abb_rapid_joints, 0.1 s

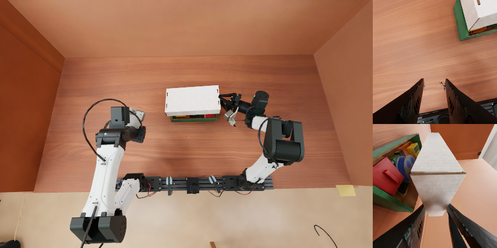R joints -8 110 44 42 -71 -107, 401 -148 125, 43 89 -13, 15 7 99, 39. L joints 0 63 52 -60 5 15, 234 239 149, 33 -8 -94, -25 -97 -1, 40. Camera 39 25 878, 30 0 -95, -1 -100 0
T_ROB_R: MoveAbsJ [-8.0,109.8,43.8,42.5,-71.4,-106.7], vmax, fine, tool0;
T_ROB_R: g_MoveTo 39.4;
T_ROB_L: MoveAbsJ [0.1,63.2,52.5,-59.6,5.0,14.7], vmax, fine, tool0;
T_ROB_L: g_MoveTo 39.6;

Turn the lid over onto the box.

T_ROB_R: MoveAbsJ [-8.0,115.6,43.1,48.5,-73.3,-104.3], vmax, fine, tool0;
T_ROB_R: g_MoveTo 0.0;
T_ROB_L: g_MoveTo 40.1;
